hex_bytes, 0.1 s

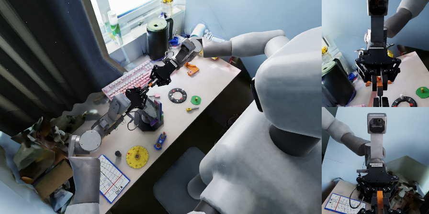R -32 480 395, -64 -3 -77, -71 -36 60, 7. L -54 495 377, 64 3 77, 71 36 -60, 4. Camera 798, 0 85 52, 100 0 0

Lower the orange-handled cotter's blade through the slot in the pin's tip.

800800800800800800FFF7FE8077FD800800800C38
